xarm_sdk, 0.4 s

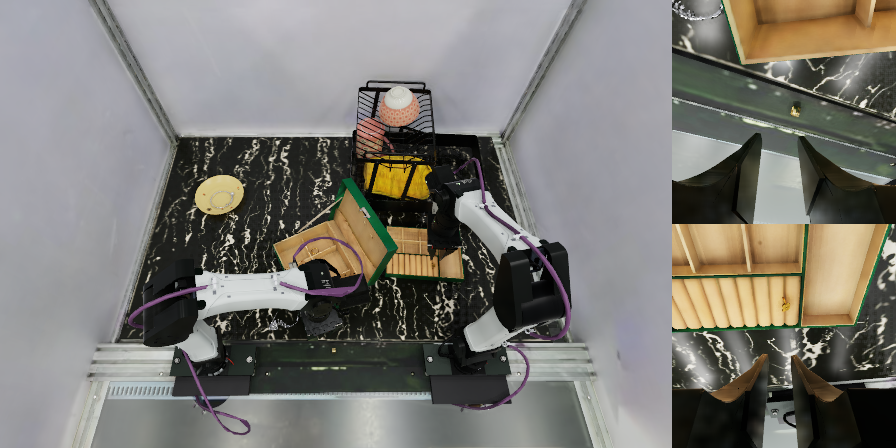R 245 -253 100, 9 -3 -100, -9 -100 3, 20. L 52 41 82, 9 7 -99, 34 -94 -4, 30. Camera -167 -3 955, 51 1 -86, 0 -100 -1
right.set_servo_cartesian([244.6, -252.6, 100.0, 178.5, -5.3, -4.9])
right.set_gripper_position(198)
left.set_servo_cartesian([51.7, 40.7, 82.3, -178.0, -6.1, 19.7])
left.set_gripper_position(305)

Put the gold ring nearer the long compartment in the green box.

right.set_servo_cartesian([251.0, -259.7, 66.6, 179.1, -3.6, -4.5])
right.set_gripper_position(203)
left.set_servo_cartesian([43.5, 21.7, 67.8, -179.1, -7.4, 17.3])
left.set_gripper_position(308)
